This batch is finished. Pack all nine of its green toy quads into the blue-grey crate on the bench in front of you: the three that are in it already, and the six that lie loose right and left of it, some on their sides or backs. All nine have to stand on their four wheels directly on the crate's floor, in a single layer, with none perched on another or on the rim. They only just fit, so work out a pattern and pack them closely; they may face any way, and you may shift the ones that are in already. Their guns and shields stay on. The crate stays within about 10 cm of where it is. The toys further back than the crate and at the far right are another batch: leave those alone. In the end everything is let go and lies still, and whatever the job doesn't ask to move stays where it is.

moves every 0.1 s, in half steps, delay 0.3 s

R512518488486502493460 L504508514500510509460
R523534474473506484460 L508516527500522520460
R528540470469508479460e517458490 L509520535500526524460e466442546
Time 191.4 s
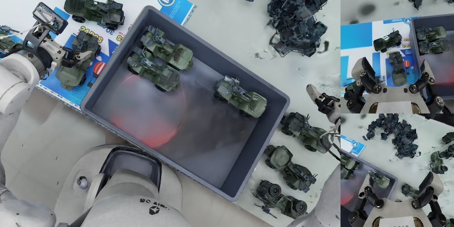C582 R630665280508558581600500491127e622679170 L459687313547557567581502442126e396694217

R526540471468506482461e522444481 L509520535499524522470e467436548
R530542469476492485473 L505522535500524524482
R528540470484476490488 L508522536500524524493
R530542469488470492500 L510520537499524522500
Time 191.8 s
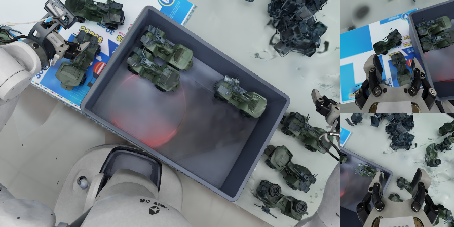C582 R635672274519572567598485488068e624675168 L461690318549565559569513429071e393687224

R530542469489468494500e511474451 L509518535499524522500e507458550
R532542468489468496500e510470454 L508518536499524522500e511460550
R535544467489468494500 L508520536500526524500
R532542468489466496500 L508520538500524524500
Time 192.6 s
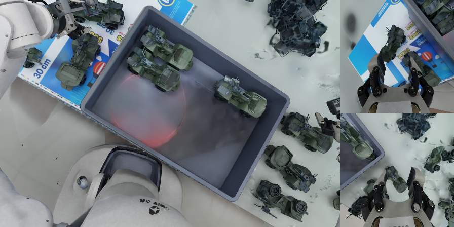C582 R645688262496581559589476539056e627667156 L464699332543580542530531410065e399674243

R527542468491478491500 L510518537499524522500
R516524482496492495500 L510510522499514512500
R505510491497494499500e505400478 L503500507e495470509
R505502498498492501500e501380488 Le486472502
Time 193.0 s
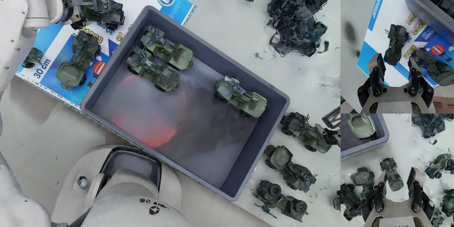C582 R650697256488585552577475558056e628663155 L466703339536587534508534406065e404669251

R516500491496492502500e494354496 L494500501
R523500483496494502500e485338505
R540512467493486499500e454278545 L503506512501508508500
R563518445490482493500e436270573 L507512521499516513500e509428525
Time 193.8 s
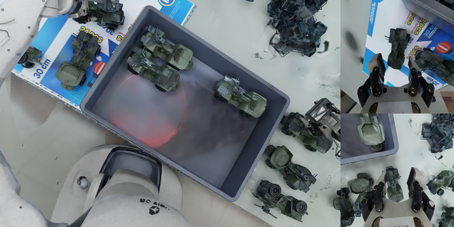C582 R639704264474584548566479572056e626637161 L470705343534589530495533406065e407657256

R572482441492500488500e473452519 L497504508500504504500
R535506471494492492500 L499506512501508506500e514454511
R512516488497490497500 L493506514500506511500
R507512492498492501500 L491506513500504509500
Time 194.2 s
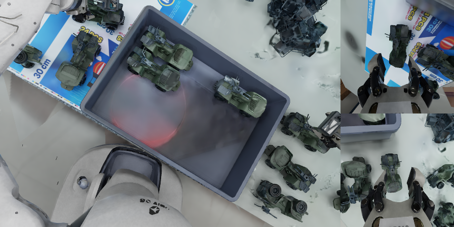C582 R654702252479587544563478575056e620622168 L469705344531590530493533406065e409650258

R506510493498492501500e490494531 L496504511501504506500
R506510493497492499500e484488538 L492504510501504508500
R513514485493492494500 L495504509501506506500
R510514489495494498500 L493504508501504506500
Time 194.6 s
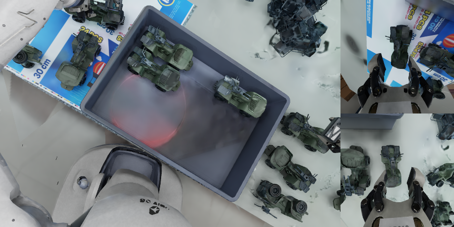C582 R655704251476588542557478579056e619622170 L469706346528592528487533407065e412643260

R505506496 L488502508
Re492494512 L493500503
Re492492510 L492500501
R503502497 L494500501
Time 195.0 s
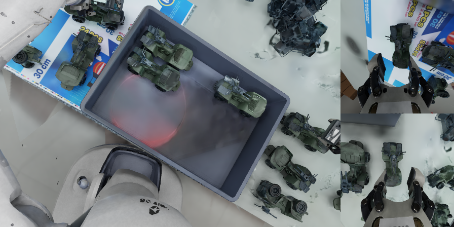C582 R656706249476589538553479582056e618621174 L469707347526593528482533407065e415640261

R502502499 L495500502
L496498502
L496498502
hold
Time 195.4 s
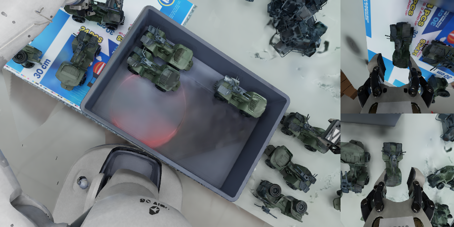C582 R656706249476589538553480582056e617621176 L469707347525593528482533407065e415639261

hold
hold
hold
hold
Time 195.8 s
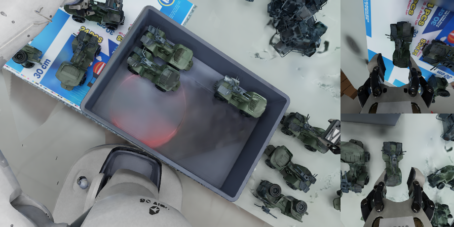C582 R657706249476589538553480582056e617621176 L468707347525593528483533407065e415640261

R498530501 L499530503
R497558499502502499500 L499558507
R496572495 L498574505
R494568496e504524523 L501568506
R495558498e501522526 L501558506
R499552494 L500552504e523508507
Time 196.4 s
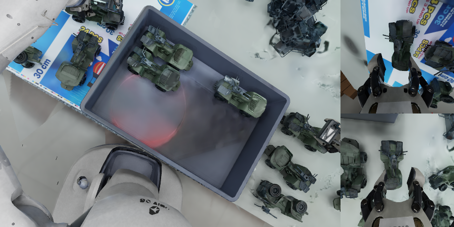C582 R657715249477589539554478582056e618624177 L468715349526592528483533407065e417642262

R500542496 L500544504e523502507
R499536498 L495538504
R502522499500500500460 L498520505501502502460
R502510499500500500460 L500512500500502500460
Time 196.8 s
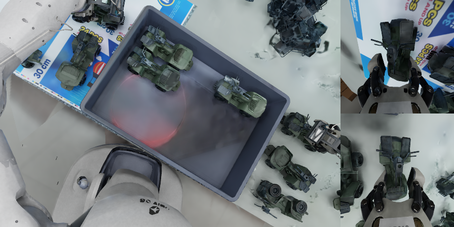C582 R656725249476589539553479582056e619628181 L469726350526592528483533407065e420646263

R500502500500500500460 L500504500500500500460
R499502498500500500468e495498509 L499506498498500501465
R499502498500500500468e495498509 L498506496498500501465
R498502496498500501468 L498506496499500503466
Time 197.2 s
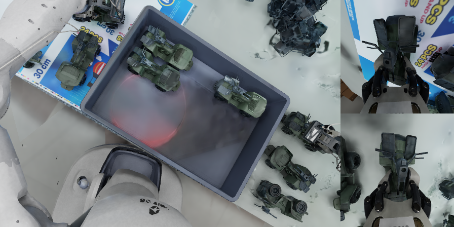C582 R656727249476589539553478582033e619630182 L469727351526592528482534407035e422646264

R499476498 L498480496
R499450498 L498452496
R502422505 L501422502502500499468e489452496
R501410508 L504406505503500497475e491446495
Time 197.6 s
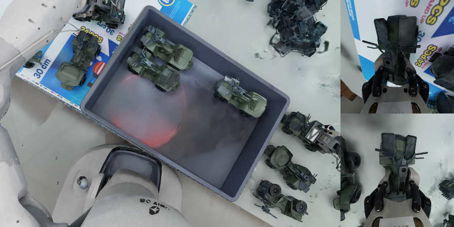C582 R656727248476589538554480582033e618628182 L468727350525593528482532407033e422644264

R501398508 L503394501502504499475
R499388507 L504386498500508500475
R483384512e461436496 L517384484502510499490
R470386511e452432500 L514386474504510505490
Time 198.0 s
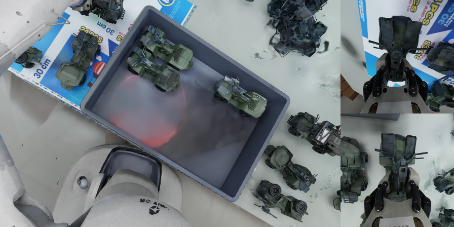C582 R656711248475590537554481582033e615620179 L468711350525593527482532407026e420634262

R457408511501498497490 L521412460503510503490
R450428511 L523434454503510503490
R442448513 L531456447500510500490
R441458511e440452512 L534464445500508500490e492454473
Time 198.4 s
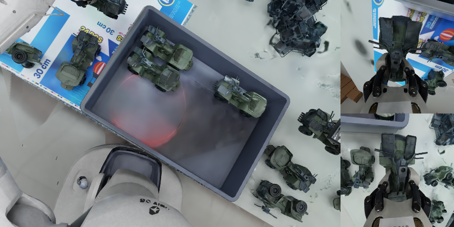C582 R650691249476590537553480582032e608609178 L472690344528593526476533409026e420619258

R441470509e437456520 L535474442502508499490e494454472
R442476508 L533480441501510502490
R441482509 L534486439500510500490
R437484511 L537488442502508499490
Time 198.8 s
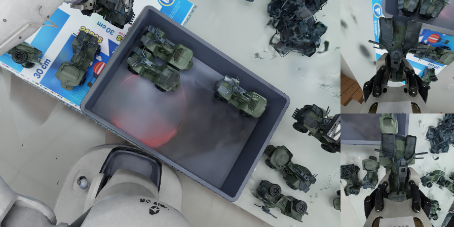C582 R637683252475589538553480583032e598600178 L478683333529592524471533410026e418611253

R437490511502498499490 L536494440500508500490
R435494512e439476516 L537496437500508500490
R436496514e436480518 L536500438500508500490
R439498510 L537500437500510500490
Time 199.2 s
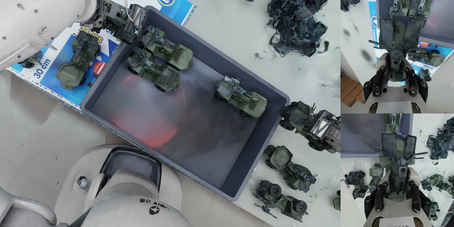C582 R625682254476590537552480583032e588594180 L485682321530593522466532412026e416605249

R441500509 L536502440500510500490
R436498514 L538500439502508499490
R436498514 L540500438502508499490
R436498514 L539500436500510500490
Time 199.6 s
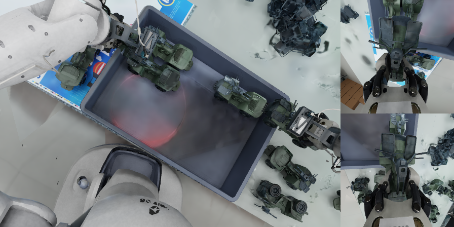C582 R611683256475590537552480583032e577591183 L492683309531593520461532414026e415602247

R436500514 L538500439500510500490
R438500513 L538500439502510499490
R444498512e467492491 L538498443502508499490
R452496511502498499490e483492486 L532498450500508500490
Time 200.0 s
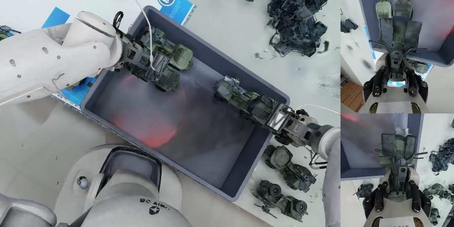C582 R597684258475590537552480583032e567589184 L499684296532593519457532416026e416600245

R459494512 L525498463500508500490
R480494509 L514498478
R486496508 L514496483
R484496509e504494485 L516496482
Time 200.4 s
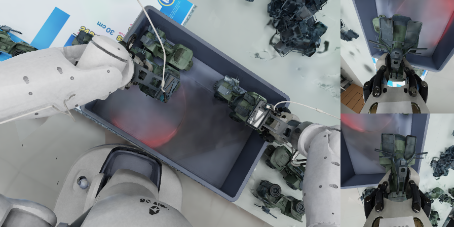C582 R587685260475590536551481584032e562588183 L505685286533593517453532418026e418598244

R482494508e510492482 L515496480502504499490e502502504
R482492508 L512496483e497504503
R488494508 L511498486
R492494506 L511498486
